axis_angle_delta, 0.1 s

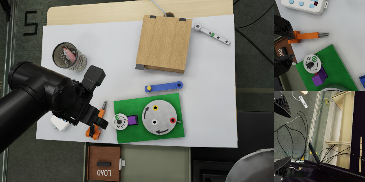R 486 -335 195, 79 22 -57, 27 -96 0, 92. L 111 485 104, -25 1 -97, -37 -93 9, 41. Camera 147 216 865, 10 17 -98, 3 -99 -17

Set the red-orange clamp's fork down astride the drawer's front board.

left position: 1.0 0.7 -1.0; rotation: 0.71 0.70 0.05 3.3; gripper: 4.2
